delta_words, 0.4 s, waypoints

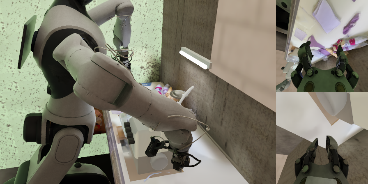R 163 620 671, 11 96 26, 43 -28 86, 26. L -84 535 1470, 9 99 -7, 60 0 80, 81. Camera 713, 0 41 91, 100 0 0

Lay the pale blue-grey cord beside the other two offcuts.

R left 48 down 24 away 1 tipnear 8 ccw 31 tipright 2 close 1 L left 1 tipaway 0 open 1
